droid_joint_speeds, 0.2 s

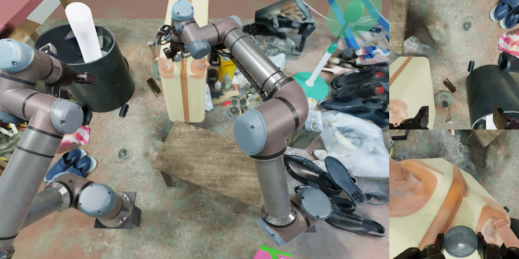R joints 120 -53 52 -108 -90 3, 649 132 596, 30 16 -94, -47 88 0, 47. L joints 71 -127 111 -103 -82 -15, 374 452 728, 50 -3 -86, 2 100 -2, 88. Camera -168 24 1349, 49 2 -87, 2 -100 -1

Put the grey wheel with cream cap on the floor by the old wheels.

[-0.04, -0.13, -0.09, 0.22, 0.01, -0.04, 0.92, 0.00, 0.00, 0.00, 0.00, 0.00, 0.00, 0.00]
